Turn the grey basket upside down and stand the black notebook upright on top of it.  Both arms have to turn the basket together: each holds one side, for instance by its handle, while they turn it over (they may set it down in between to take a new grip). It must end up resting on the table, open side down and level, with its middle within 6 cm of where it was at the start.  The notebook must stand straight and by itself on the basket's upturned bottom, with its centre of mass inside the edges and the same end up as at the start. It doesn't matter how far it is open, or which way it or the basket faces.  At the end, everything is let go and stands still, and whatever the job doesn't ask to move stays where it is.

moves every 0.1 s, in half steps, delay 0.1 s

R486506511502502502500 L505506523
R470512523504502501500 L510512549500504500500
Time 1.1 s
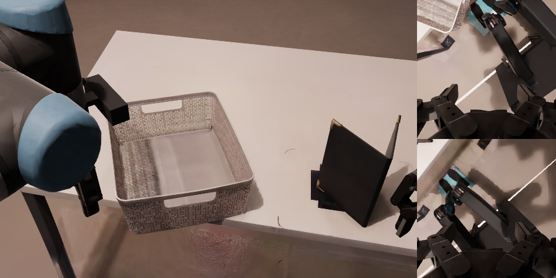C541 R570624335499600501555501416085 L449628365500600498558498418085

R441526549509506504500 L517516599500506498500
R415540569514508507500 L522520641498510498500
R391552591518510508500 L524516679498512498500
R375562604521512512500 L525512703498514498500
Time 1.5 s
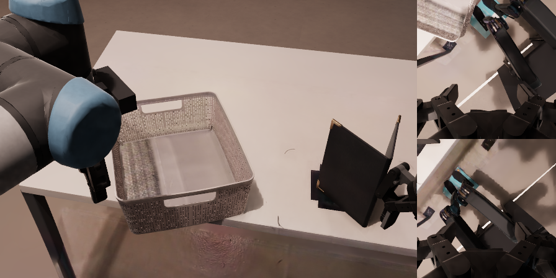C541 R564626340499600505553505415085 L451629374500600498556498417085

R363568613523514513500 L524508718498514498500
R357570616525514513500 L521504724498514498500
R353570617525514513500 L520506727498514498500
R351570616525514513500 L520510729498514498500
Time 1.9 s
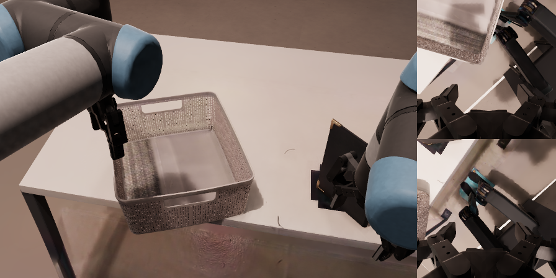C541 R549633354495599515548516414085 L454629400500600497551497414085

R348570614523514513500 L520520729498514498500
R346570613523514513500 L522528726496514499500
R344568611523514513500 L523542724496514499500
R343568609523514513500 L525552722496514499500
